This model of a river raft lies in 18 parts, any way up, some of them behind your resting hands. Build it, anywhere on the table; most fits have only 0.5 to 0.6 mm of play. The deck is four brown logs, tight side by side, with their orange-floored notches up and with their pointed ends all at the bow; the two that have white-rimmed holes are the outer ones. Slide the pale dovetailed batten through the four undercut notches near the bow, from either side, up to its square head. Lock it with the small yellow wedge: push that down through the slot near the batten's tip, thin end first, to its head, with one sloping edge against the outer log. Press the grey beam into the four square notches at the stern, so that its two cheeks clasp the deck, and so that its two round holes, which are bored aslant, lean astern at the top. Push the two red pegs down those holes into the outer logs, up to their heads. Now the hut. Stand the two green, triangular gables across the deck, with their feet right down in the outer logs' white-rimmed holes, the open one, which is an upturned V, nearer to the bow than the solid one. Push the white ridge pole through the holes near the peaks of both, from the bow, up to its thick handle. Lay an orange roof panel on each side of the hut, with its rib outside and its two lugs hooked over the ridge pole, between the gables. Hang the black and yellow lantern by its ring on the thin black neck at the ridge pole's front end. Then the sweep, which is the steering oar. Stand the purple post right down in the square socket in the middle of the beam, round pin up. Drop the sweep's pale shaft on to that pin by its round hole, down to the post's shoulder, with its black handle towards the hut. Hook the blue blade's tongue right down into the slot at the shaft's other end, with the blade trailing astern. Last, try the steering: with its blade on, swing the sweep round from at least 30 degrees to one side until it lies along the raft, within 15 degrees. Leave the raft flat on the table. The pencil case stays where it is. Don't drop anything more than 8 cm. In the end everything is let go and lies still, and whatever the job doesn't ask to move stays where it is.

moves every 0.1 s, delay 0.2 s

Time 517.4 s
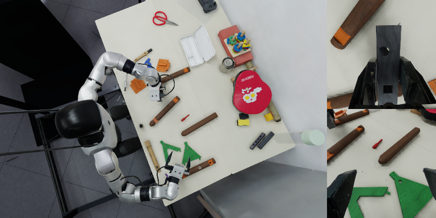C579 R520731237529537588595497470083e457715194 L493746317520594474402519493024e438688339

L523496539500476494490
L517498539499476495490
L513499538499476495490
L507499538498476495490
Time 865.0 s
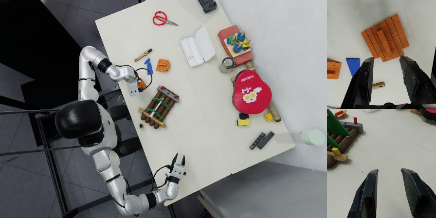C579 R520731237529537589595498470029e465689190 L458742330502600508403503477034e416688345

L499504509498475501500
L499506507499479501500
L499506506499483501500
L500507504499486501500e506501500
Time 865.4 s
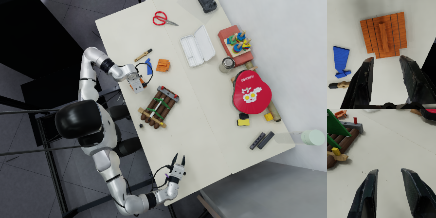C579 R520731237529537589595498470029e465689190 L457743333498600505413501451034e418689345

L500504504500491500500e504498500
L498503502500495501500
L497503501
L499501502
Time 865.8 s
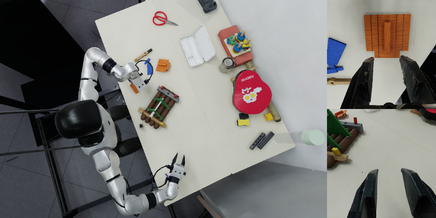C579 R520731237529537589595498470029e465689190 L458744334497600504419500441034e419689345

hold
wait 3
L500512502501500500495
L500523502500500500495
L500527502
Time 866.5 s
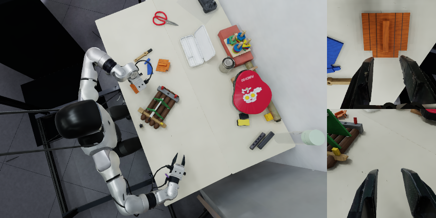C579 R520731237529537589595498470029e465689190 L457746334496600504420500441032e419691345

L502522501
L504515500
L503512500
L502506500500500499470
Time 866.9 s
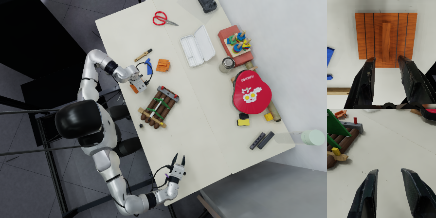C579 R520731237529537589595498470029e465689190 L456755335495600504420498440029e420694345

L502502500500500499470
L502500499500501499484
L502500499500501499491
L502500499500501499491
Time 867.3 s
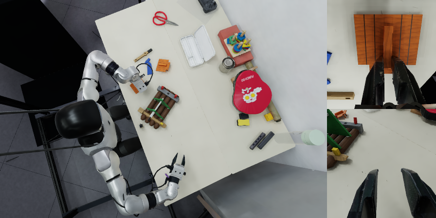C579 R520731237529537589595498470029e465689190 L457756335496600504420499440009e420696344

L501500499500500499491
L501496499
L501492499
L501481499
L500473501
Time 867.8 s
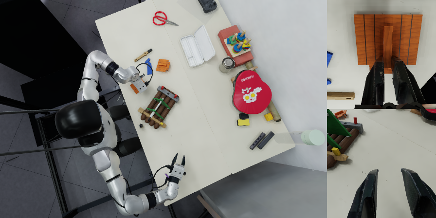C579 R520731237529537589595498470029e465689190 L457755335497600504420500440009e420695345

L499480500
L497492499
L497500499
L498500500
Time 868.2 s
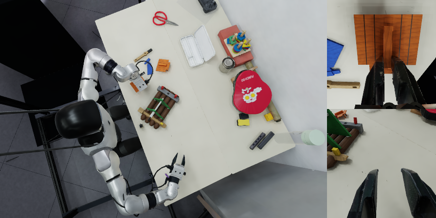C579 R520731237529537589595498470029e465689190 L458749335497600504420501440009e419692345

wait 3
L500495499501505499491
L501491498503511498491
L504490497505517496491
L507491497507520495491
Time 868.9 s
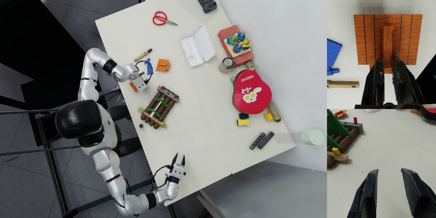C579 R520731237529537589595498470029e465689190 L457747335498600505418501443009e419691345

L510492496507522494491
L512492496507522494491
L514493496507522494491
L515493496507522494491
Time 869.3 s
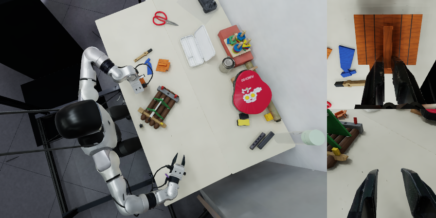C579 R520731237529537589595498470029e465689190 L460744333507599512407510465009e417688345

L516493495507522494491
L517492495507523494491
L519492494507523494491
L519492494507522494491
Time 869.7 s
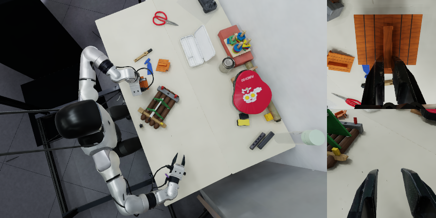C579 R520731237529537589595498470029e465689190 L465742332517597516402519491009e417687345

L520493494507522494491
L520493494507522494491
L519493493507522494491
L518493492507522493491
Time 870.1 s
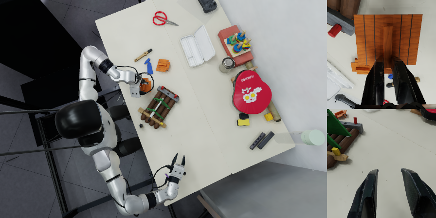C579 R520731237529537589595498470029e465689190 L471739330528595517405525519009e417686345

L517493491507522493491
L516493491507522494491
L515493491507522494491
L513494491507522494491
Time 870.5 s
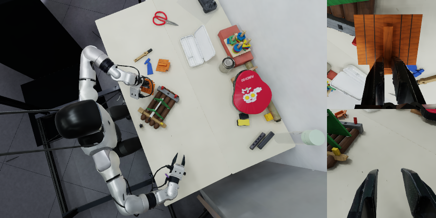C579 R520731237529537589595498470029e465689190 L476737327539591515415529544009e417685344

L511494490507522494491
L509494490507522494491
L507494489507522494491
L505495489507522494491
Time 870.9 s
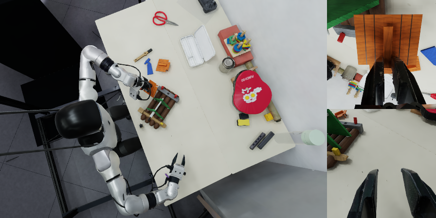C579 R520731237529537589595498470029e465689190 L480735323549587510432531567009e417685344

L503495488507522494491
L502496488507522494491
L500496488507522494491
L499496487507522494491
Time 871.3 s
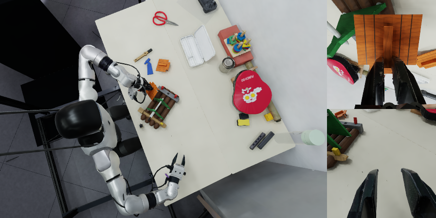C579 R520731237529537589595498470029e465689190 L481733320557582503454529584009e415684344

L497496487507522494491
L496497486506522494491
L496497487506522494491
L496497486507522494491
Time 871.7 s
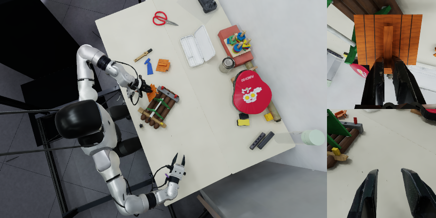C579 R520731237529537589595498470029e465689190 L480732316562578494478525594009e413683344

L496497486507522494491
L496497487507522494491
L496497488507522494491
L497498489507522494491
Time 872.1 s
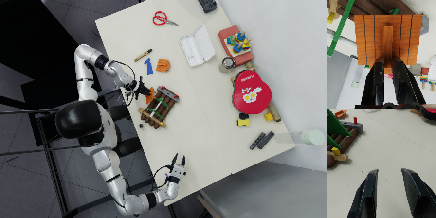C579 R520731237529537589595498470029e465689190 L479731312564574483505518598009e411682344

L498499489507522494491
L500499490507522494491
L501500491507522494491e503507502
L502500491507522494491e505509502
